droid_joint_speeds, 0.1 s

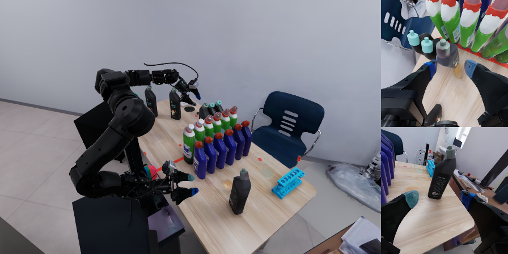R joints -58 12 2 101 17 -33 43, 135 -287 184, 89 -45 -4, -41 -84 36, 73. L joints -66 -47 67 74 -54 -36 35, 428 116 255, 48 -53 -70, -86 -45 -25, 49. Camera -120 -639 784, 44 66 -60, 83 -55 0

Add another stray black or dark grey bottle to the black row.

[0.25, -0.08, 0.42, 0.30, -0.65, 0.21, -1.00, 0.28, 0.25, -0.32, -0.02, 0.50, -0.08, 0.02, -0.20, 0.46]
